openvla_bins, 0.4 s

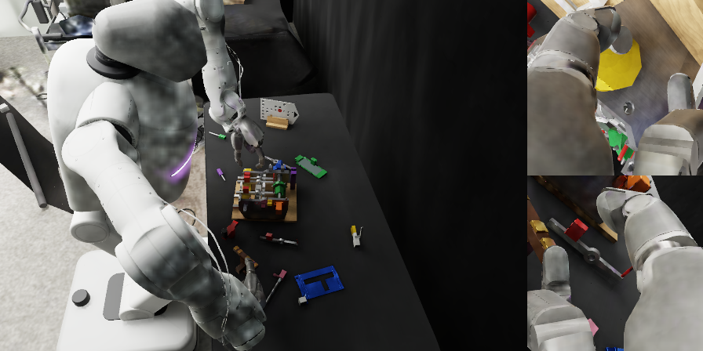R -44 244 1054, -22 -71 67, -3 -68 -73, 33, tips -47 -75 198, -45 -117 199, -24 -78 97, -5 -82 91, 16 -87 80. L -52 -40 1379, -9 92 39, 100 7 5, 46, tips -50 67 199, -48 123 199, -25 77 99, -5 79 94, 14 83 85. Camera 1058, 0 -69 -73

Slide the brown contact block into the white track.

127 135 135 128 124 128 88 128 128 128 128 128 128 128 128 128 128 128 128 128 128 128 128 128 128 128 128 128 134 128 128 128 128 128 128 128 128 128 128 128 128 128 128 128
